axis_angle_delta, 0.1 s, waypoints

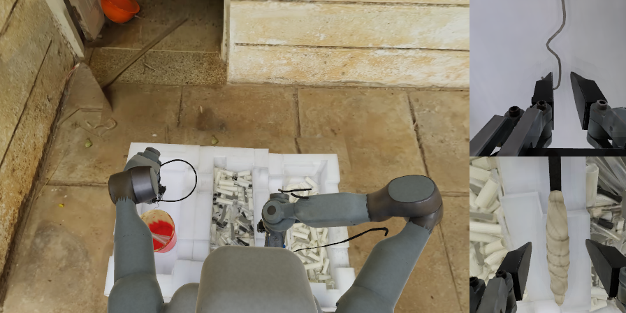R 349 -105 259, 13 -2 -99, 4 100 -1, 53. L 523 359 77, -6 2 -100, 25 97 0, 17. Camera -16 37 1503, 47 0 -88, 4 -100 2

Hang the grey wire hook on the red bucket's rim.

right position: 0.0 0.0 0.0; rotation: 0.26 0.27 -0.93 0.1; gripper: 5.3
left position: -0.1 0.0 -0.2; rotation: 0.13 0.77 -0.62 0.3; gripper: 1.7
